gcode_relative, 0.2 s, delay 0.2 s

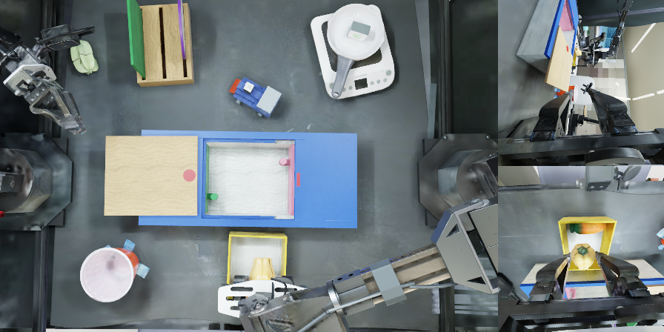R -188 -33 97, 0 -2 -100, 3 100 -2, 48. L 89 288 183, -68 -71 -20, -15 -14 98, 30. Camera -17 -1 848, 6 -1 -100, 0 -100 1

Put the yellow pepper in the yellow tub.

T1 G91 G1 X0.5 Y1.9 Z-5.4 A0.0 B0.0 C0.0 S5.1
T2 G91 G1 X0.0 Y0.0 Z0.0 A0.0 B0.0 C0.0 S29.6
